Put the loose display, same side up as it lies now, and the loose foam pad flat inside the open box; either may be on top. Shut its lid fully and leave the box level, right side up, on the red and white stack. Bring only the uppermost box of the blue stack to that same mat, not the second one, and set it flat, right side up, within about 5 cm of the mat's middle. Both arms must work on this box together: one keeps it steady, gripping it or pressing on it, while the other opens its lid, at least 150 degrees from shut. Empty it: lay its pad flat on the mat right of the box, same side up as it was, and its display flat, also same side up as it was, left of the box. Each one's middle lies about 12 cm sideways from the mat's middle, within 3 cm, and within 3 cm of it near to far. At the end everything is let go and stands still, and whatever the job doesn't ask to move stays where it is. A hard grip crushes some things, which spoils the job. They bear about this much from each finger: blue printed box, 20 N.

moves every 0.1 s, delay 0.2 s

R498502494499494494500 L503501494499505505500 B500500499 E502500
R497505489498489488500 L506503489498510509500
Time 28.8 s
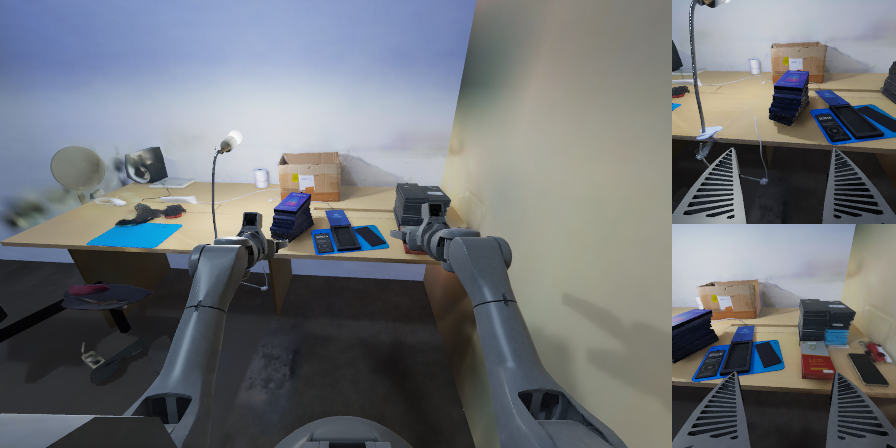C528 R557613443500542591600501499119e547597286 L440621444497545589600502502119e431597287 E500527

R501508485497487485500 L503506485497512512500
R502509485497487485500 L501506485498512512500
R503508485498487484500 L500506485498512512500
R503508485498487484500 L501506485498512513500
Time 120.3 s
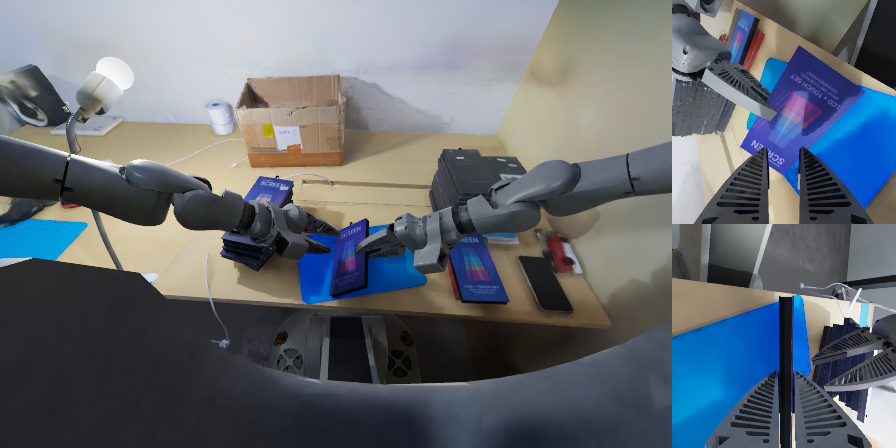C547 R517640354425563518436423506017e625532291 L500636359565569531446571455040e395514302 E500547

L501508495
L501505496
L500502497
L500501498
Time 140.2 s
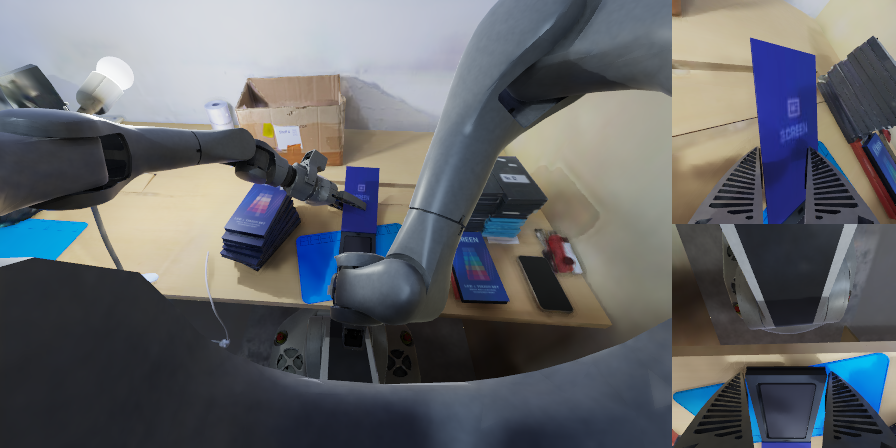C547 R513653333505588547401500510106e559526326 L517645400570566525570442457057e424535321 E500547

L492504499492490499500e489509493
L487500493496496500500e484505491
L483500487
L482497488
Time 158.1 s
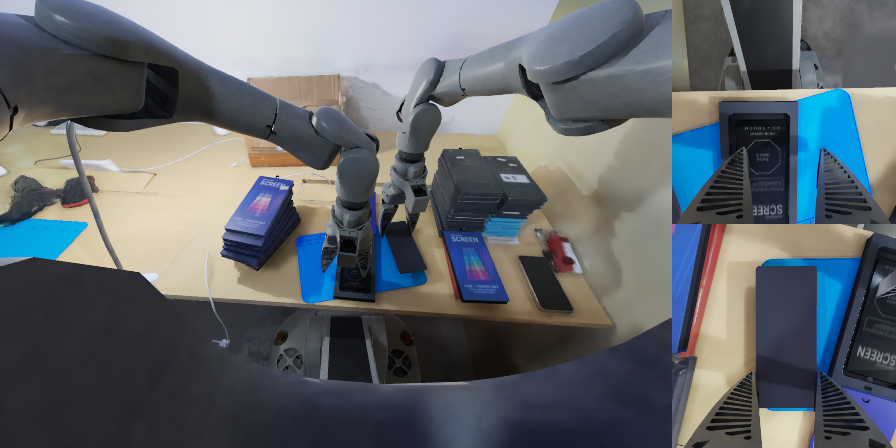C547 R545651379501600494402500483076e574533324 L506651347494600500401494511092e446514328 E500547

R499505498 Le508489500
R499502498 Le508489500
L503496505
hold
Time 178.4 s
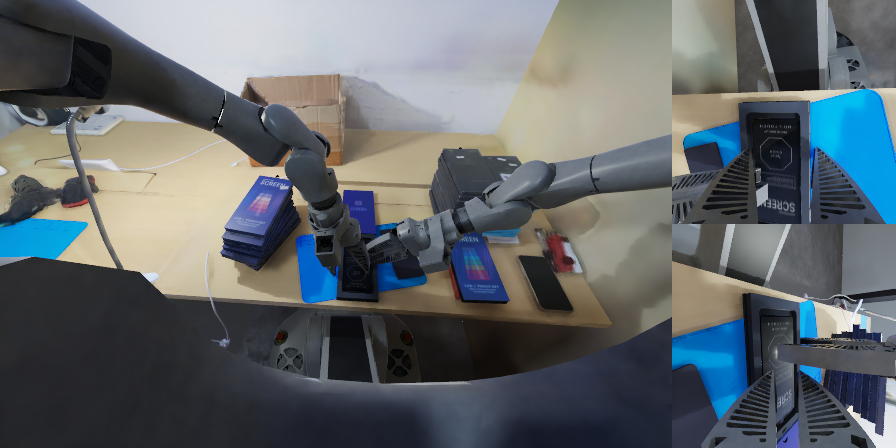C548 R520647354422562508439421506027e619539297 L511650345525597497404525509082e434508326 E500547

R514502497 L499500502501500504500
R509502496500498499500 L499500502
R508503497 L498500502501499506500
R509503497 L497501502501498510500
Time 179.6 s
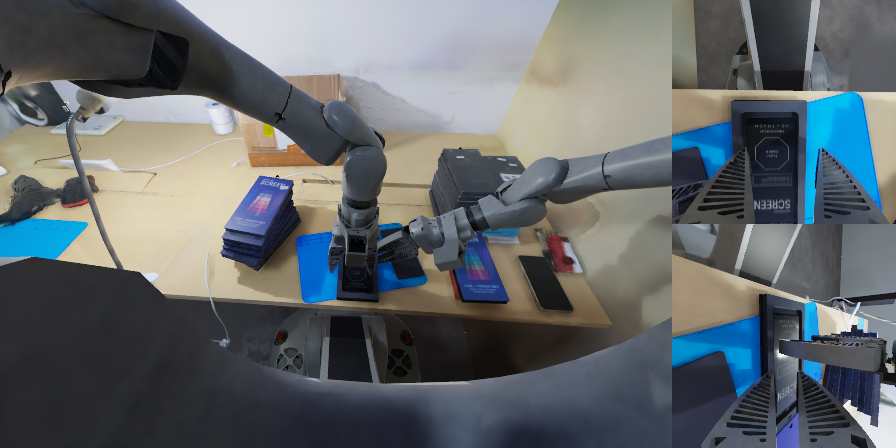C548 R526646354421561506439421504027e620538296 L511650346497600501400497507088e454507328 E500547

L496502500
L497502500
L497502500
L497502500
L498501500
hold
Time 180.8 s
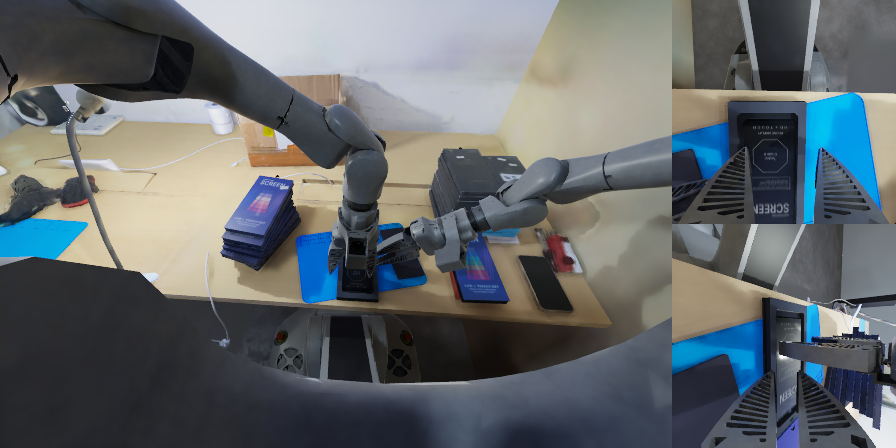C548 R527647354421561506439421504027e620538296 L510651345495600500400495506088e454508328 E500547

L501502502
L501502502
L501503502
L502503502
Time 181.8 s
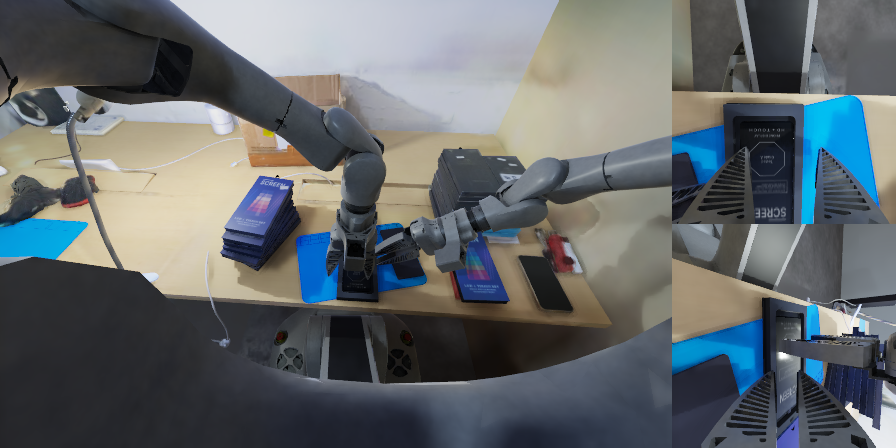C547 R527647354421561506439421504027e620538296 L509652345495600500400495506088e454508328 E500547

L501500502
L501500502
L501500502
L501500502
L501500502
L501500502
L501499502
L501499502
L499499502
L498499502
L498500503
L498501503
L497500503
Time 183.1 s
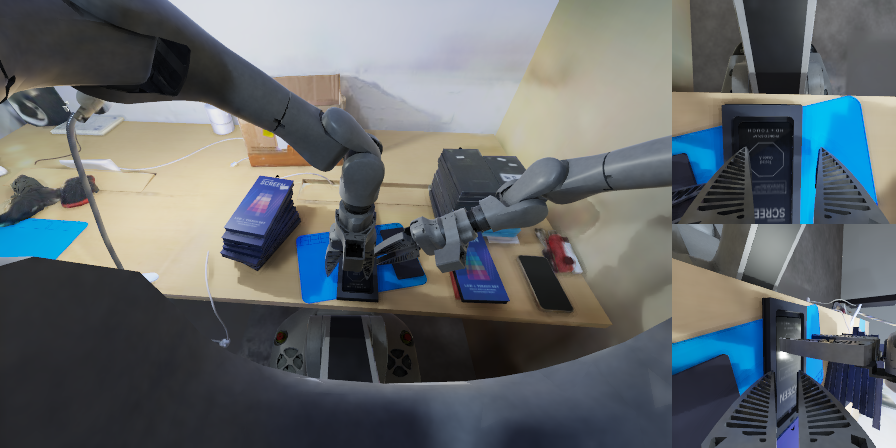C548 R527647354421561506439421504027e620538296 L509652345495600500400495506089e453508328 E500547

L496499503
L495499503
L496499503
L496501502
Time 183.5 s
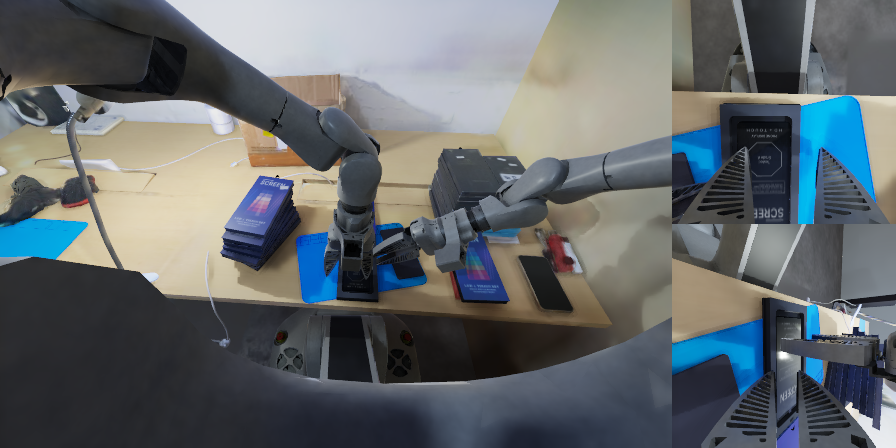C548 R527647354421561506439421504027e620538296 L508652345496600500400496506089e452508328 E500547

L496501502
L496500502
L495500502
L495500502
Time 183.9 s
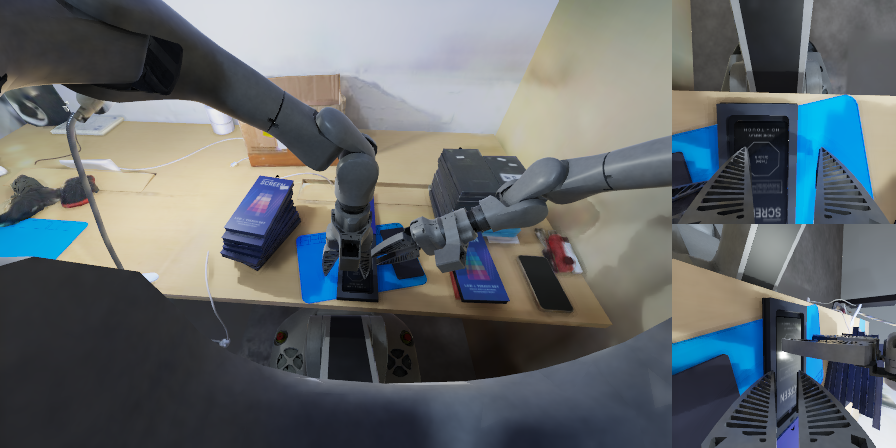C548 R527647354421561506439421504027e620538296 L507652345496600500400496506090e451507328 E500547

L497499502
L497499502
L498500502
L500500500
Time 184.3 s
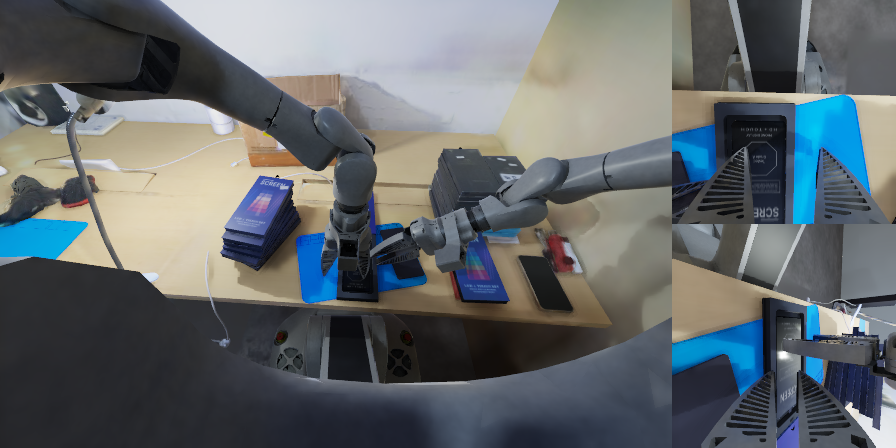C548 R527647354421561506439421504027e620538296 L506652345496600500400496506090e451507328 E500547

L500500500
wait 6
L500499501
L500498503
L506498502
L510498501
L511499499
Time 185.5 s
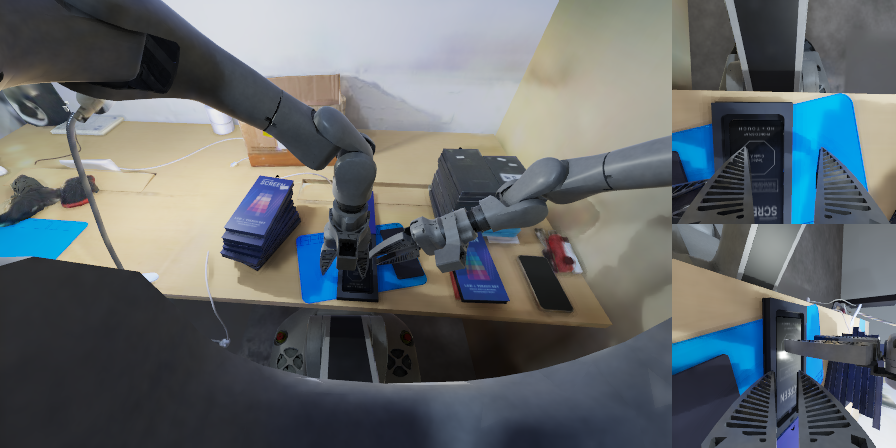C548 R527647354421561506439421504027e620538296 L506652346495600501400495506090e451507328 E500547

L509501498
L509501497
L510500497
L510500497
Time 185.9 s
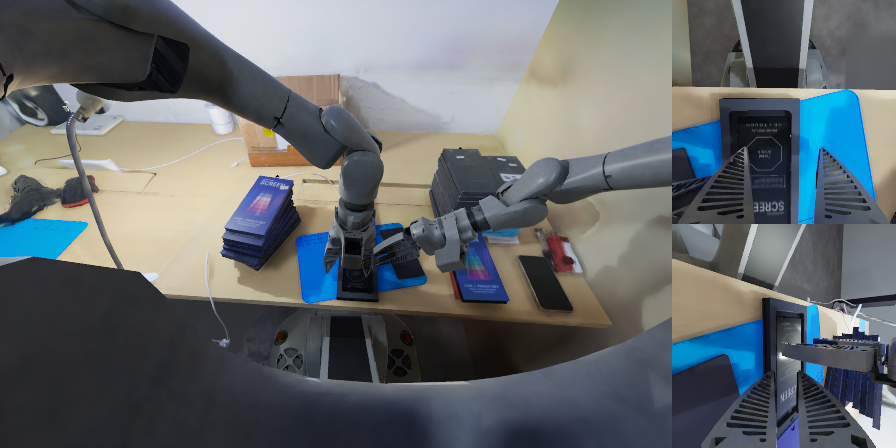C548 R527647354421561506439421504027e620538296 L509652346495600502400495507090e454507328 E500547

L508500498
L507500498
L505500499
L503500499
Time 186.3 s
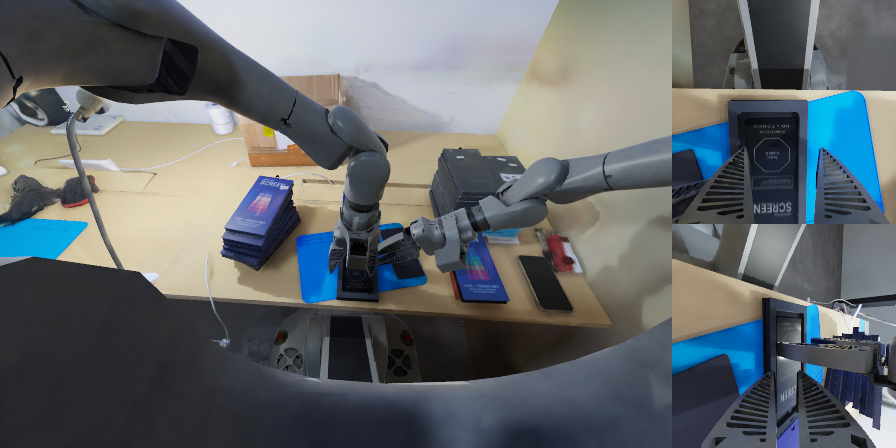C548 R527647354421561506439421504027e620538296 L511652346495600501400495507090e455508328 E500547

L503500499
L503500498
L503500498
hold
hold
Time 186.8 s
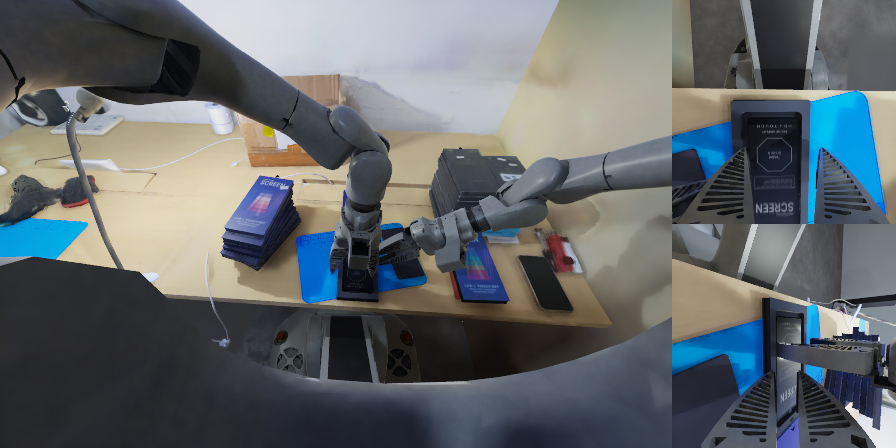C548 R527647354421561506439421504027e620538296 L512652346495600501400495507090e456508328 E500547

hold
L500502500
L500503500
L500503500
L500503501
L500502501
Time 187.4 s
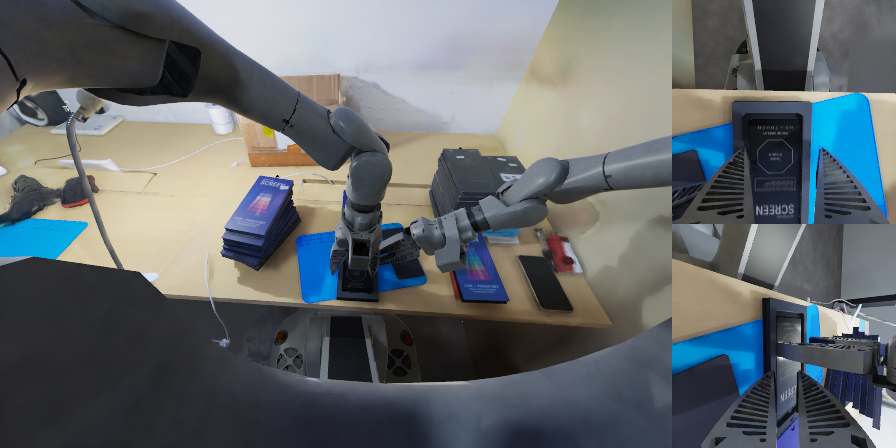C548 R527647354421561506439421504027e620538296 L512652345495600501400495506090e456509328 E500547

hold
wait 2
L500502501
L500502501
hold
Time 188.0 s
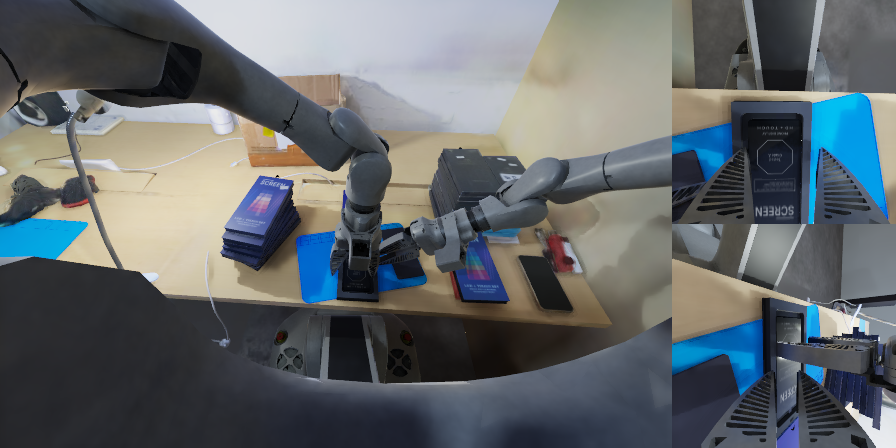C548 R527647354421561506439421504027e620538296 L512653345495600501400495506090e456509328 E500547

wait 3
L502501500500500500495
L504500500500500500495
L503500500499500500495
L501501500499500500495
L500501500500500500495
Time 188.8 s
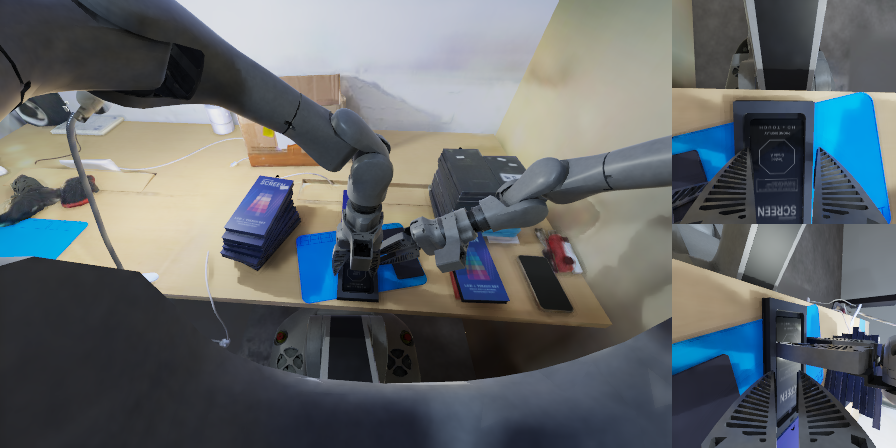C548 R527647354421561506439421504027e620538296 L513653346496600501400496506083e456509328 E500547

L499500500500500500495
L499500500500500500495
L500500500500500498495
L500499500500500495507
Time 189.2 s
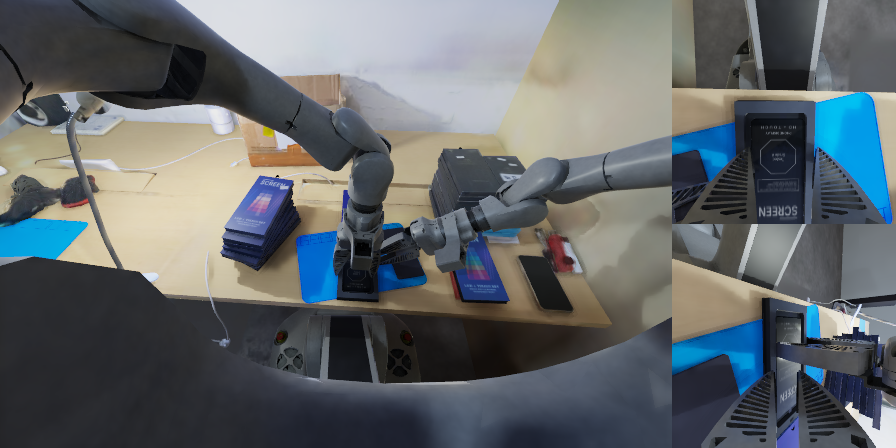C548 R527647354421561506439421504027e620538296 L513653346496600500400496506080e456509328 E500547

L499498500500500493500
L499498500499500492500
L499498500499500492500
L499498500500500492500
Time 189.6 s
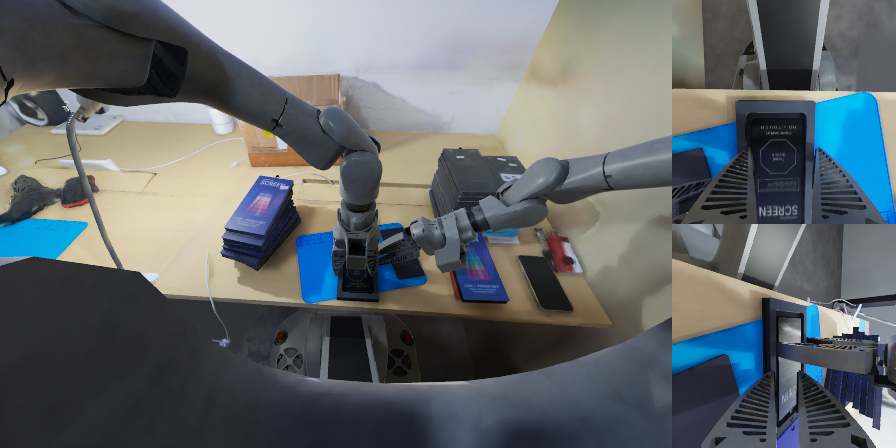C548 R527647354421561506439421504027e620538296 L513652346503600500400503506080e451508328 E500547

L499498500500500490500
L498497500499500489500
L498497500499500489500
L498497500499500489500
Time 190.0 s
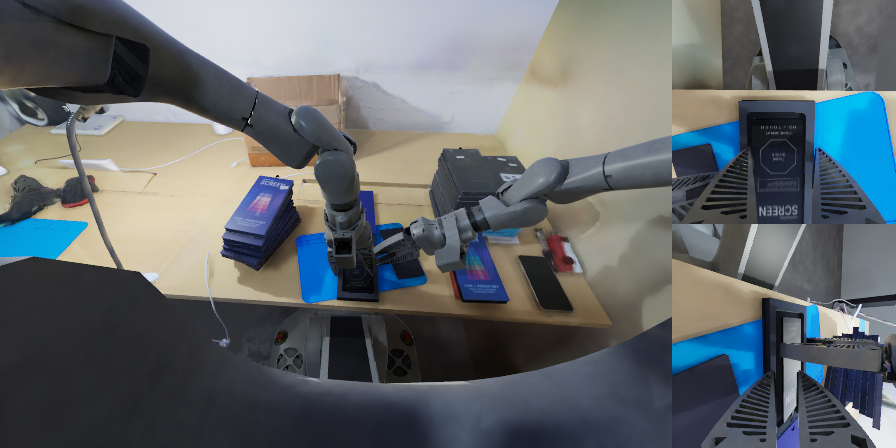C548 R527647354421561506439421504027e620538296 L513651346515599499401515506080e442508327 E500547

R497500500 L498498500499500494500
R494500500 L498499500
R490500501
R488500503
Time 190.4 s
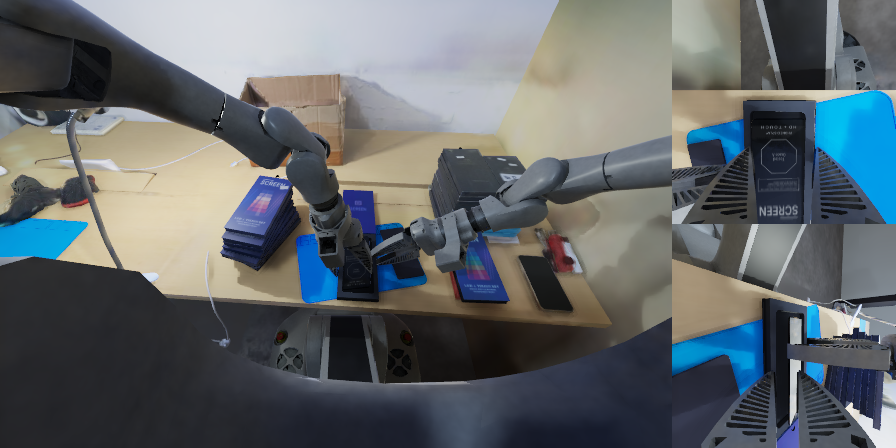C548 R527647353421561505439421504027e620538296 L513650346526596498404526506079e434508326 E500547

R488500503
R492500502
R493500501
R491500501
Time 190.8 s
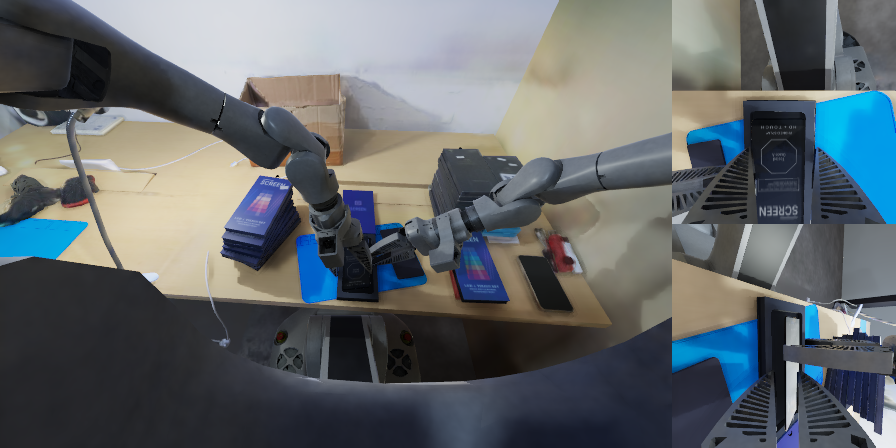C548 R524647354421562505439421504027e619538297 L513650346526596498404526506079e433508326 E500547

R490501502
R490501502
R493500502
R496499502
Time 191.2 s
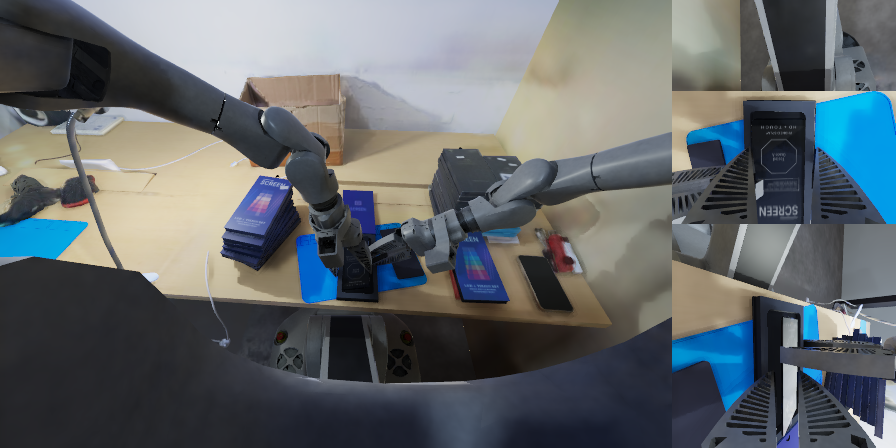C548 R521648353421562505439421504027e618539298 L513650345526596498404526506079e433508326 E500547

R497499502
R497499502
R497499502
R498499501
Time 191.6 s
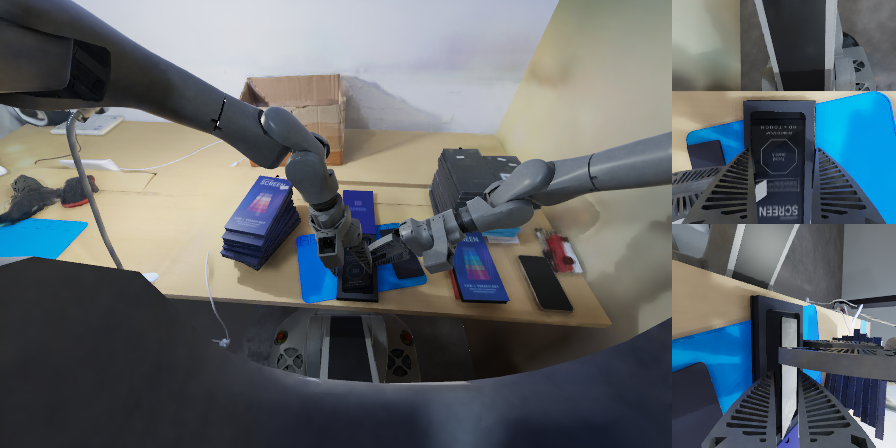C548 R521648354421561505439421504027e618539298 L513650345526596498404526506079e433508326 E500547

hold
hold
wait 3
L500500500500500500523
L500500500500500500523
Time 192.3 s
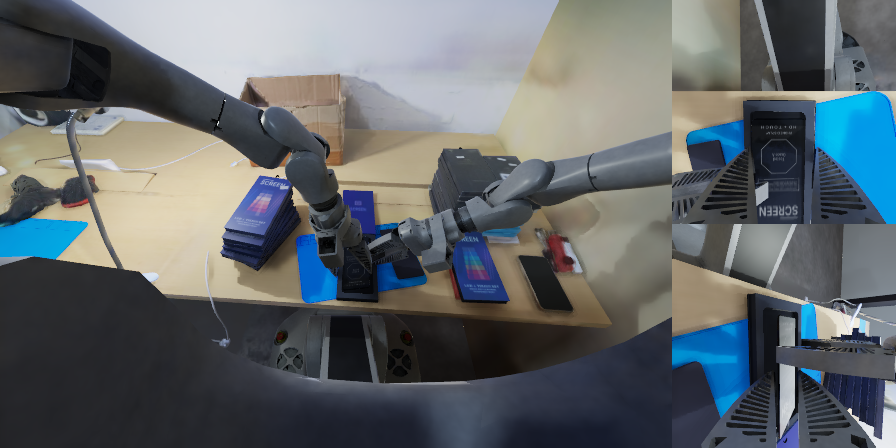C548 R520648354421561506439421504027e618539298 L513650345526596498404526506079e433508326 E500547

L501500500500500499513
hold
hold
hold
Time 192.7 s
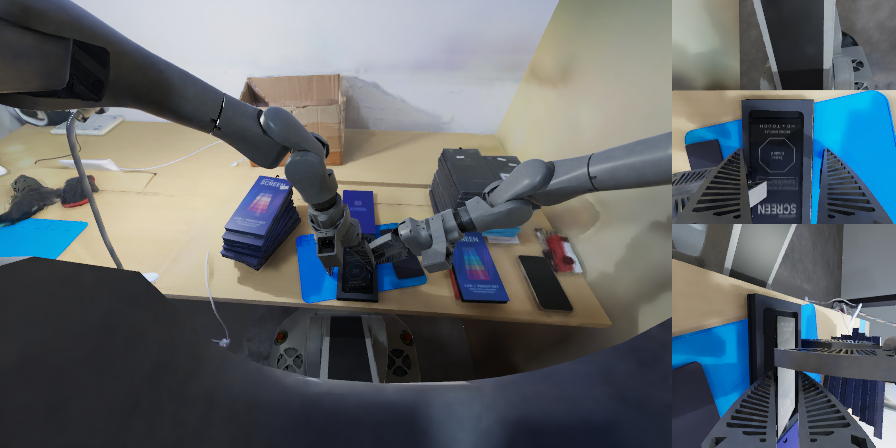C548 R520648354421561506439421504027e618539298 L512650346526597498404526506100e433508326 E500547

hold
L499495500
L497491500
L490480502
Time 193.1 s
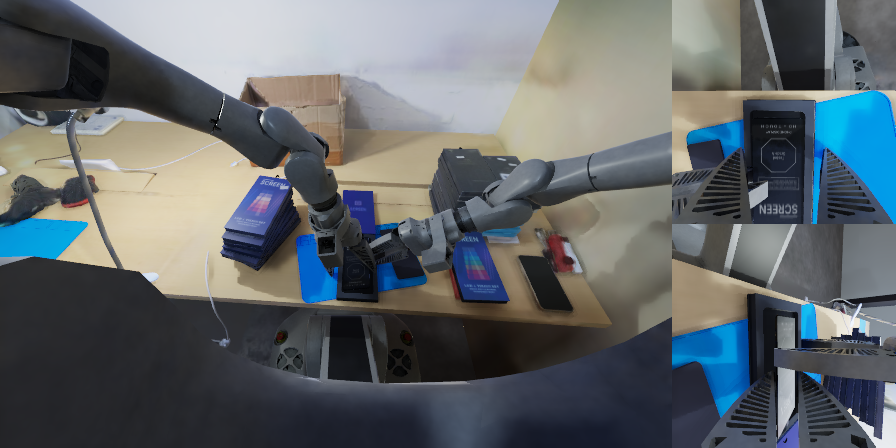C548 R520648354421561506439421504027e618539298 L512650345527596498404527506100e433507326 E500547

L484473502
L487479502
R498500501500499500495 L488482502
R497500501500499500495 L488483501
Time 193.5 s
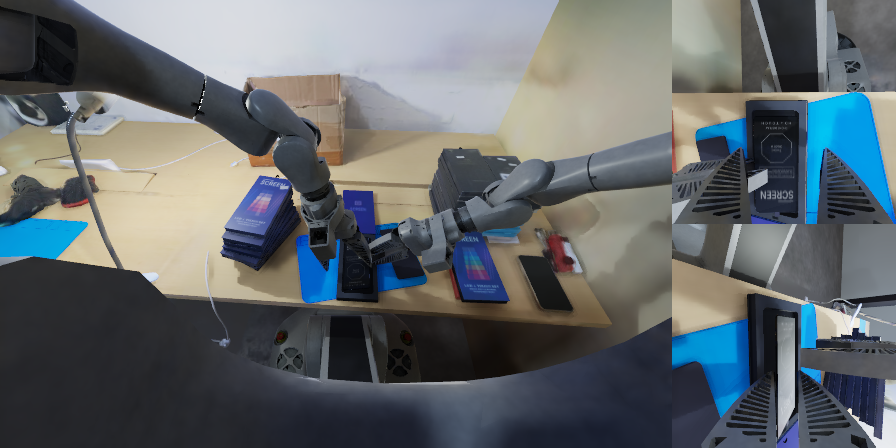C548 R520648354421561506439421504027e618539298 L509643346527596498404527507100e428503324 E500547

R497500500 L489483502
R498500498 L490486501
R498500498 L492489500
R498500498 L494492500
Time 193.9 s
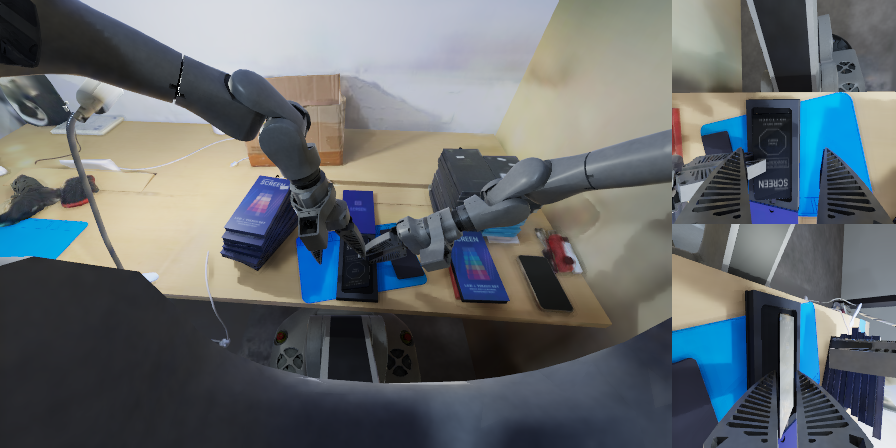C548 R519647355421561505439421503022e617539299 L505636346527596498404527507100e424498321 E500547

L496495500
R497499500499500500495 L497498500
R494499500499500500495 L498499499
R496499499500500500495
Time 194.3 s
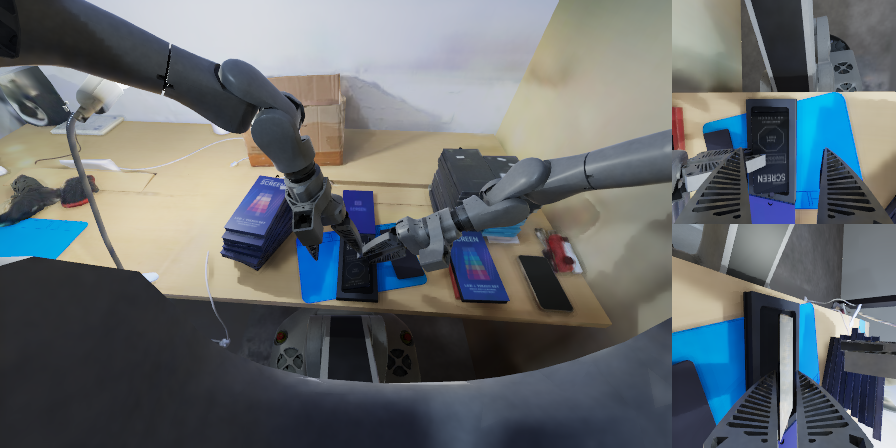C548 R518647354421561505439421503021e617539299 L503634347527596498404527507100e422496320 E500547

R496499499500500500495
R495499501500500500495
R496499501
R498499500
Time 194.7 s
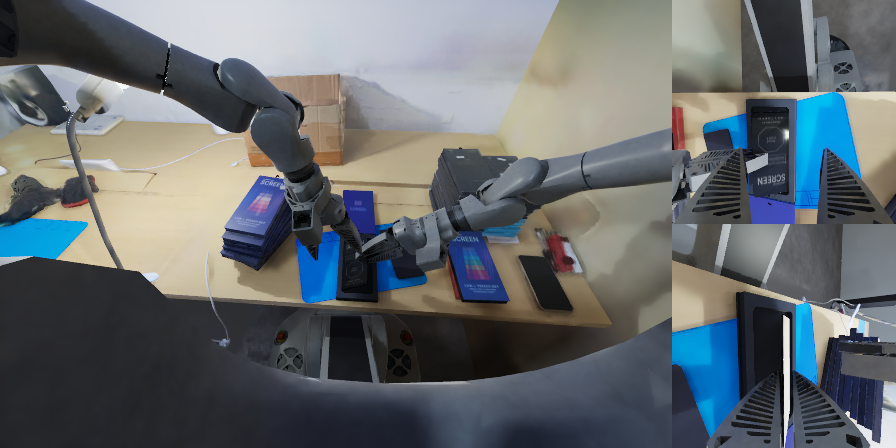C548 R516647354421561505439421504013e617539299 L503633347527596498404527507100e422496320 E500547

hold
hold
hold
hold
